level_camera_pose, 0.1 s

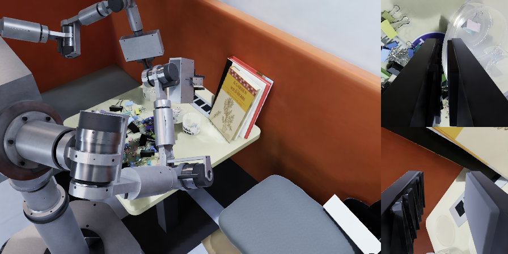R 28 729 993, 50 55 67, -2 78 -63, 30. L -155 767 1094, 20 96 -18, 98 -20 -2, 4. Camera 939, 0 69 72, 100 1 0
R507682498550555567498578437030 L461692523520596482598480498004

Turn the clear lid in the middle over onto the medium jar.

R499685501545545577500586450030 L461692523520596482598480498000
